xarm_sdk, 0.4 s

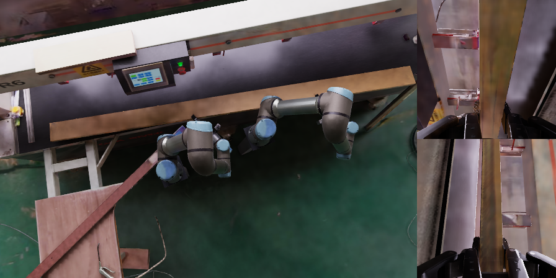R 80 -735 56, 99 14 -1, 1 2 100, 29. L 259 46 44, 94 35 -2, -1 -3 -100, 29. Camera -140 110 1701, 14 -6 -99, -38 -92 0
right.set_servo_cartesian([79.8, -735.0, 56.1, 90.5, 1.1, 98.1])
right.set_gripper_position(280)
left.set_servo_cartesian([259.2, 45.8, 43.9, -91.1, -1.4, -69.6])
left.set_gripper_position(277)

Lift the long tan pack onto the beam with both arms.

right.set_servo_cartesian([98.4, -738.2, 56.3, 90.4, 1.1, 99.0])
right.set_gripper_position(0)
left.set_servo_cartesian([262.6, 45.4, 45.9, -90.8, -1.0, -68.4])
left.set_gripper_position(4)
